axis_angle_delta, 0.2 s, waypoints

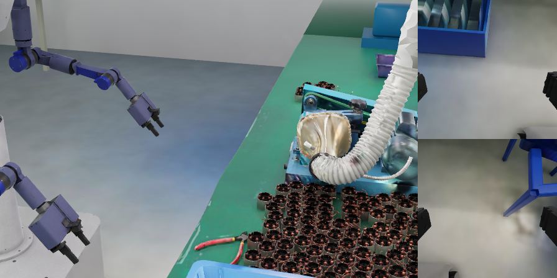R 482 -428 -101, 60 -1 -80, 2 -100 2, 82. L 480 443 -99, 61 1 -80, 3 -100 0, 82. Base. Camera 1077 -1732 842, -16 90 -40, 98 18 0

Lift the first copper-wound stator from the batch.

right position: -0.1 0.6 1.3; rotation: -0.80 -0.04 0.60 0.9; gripper: 4.8
left position: 0.6 -1.2 1.8; rotation: -0.16 -0.82 -0.55 3.0; gripper: 5.9
